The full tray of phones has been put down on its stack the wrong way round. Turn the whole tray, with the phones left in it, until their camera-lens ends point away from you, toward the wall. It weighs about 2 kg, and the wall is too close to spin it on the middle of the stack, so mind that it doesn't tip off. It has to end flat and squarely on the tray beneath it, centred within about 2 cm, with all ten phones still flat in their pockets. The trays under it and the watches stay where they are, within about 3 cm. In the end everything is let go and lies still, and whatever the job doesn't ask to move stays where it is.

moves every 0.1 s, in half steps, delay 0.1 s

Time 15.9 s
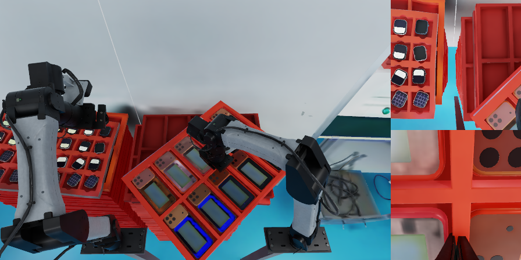C557 R518696340505600500564497423004 L422643353504588548600496499098

R468558532496538501498
R471562535494526500498
R474562530494516500498
R481560523494510500498
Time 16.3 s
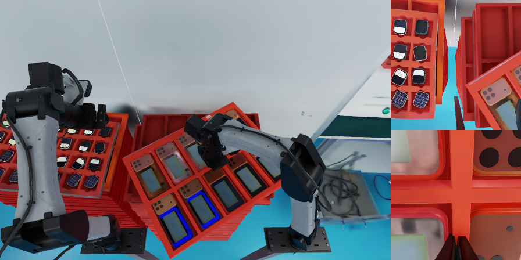C557 R515698343504600501552498414004 L422643353504588548600496499098

R485560514494506498498
R485556508494504498498
R486562504492502498498
R489568503492502498498
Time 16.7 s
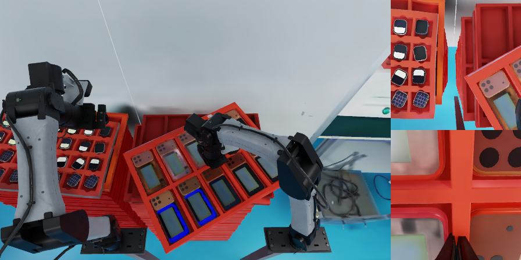C557 R515699344503600501550499413004 L422643353504588548600496499098

R491572502493500496498
R491572502491500495498
R494570498491500495498
R497568497489500495498
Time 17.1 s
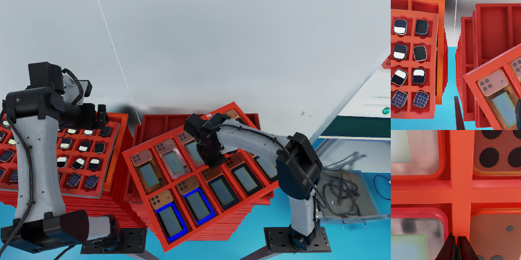C557 R514700345502600502550501413004 L422643353504588548600496499098

R497566495489500495498
R497564495489500495498
R497564495489500495498
R499558496491500495498
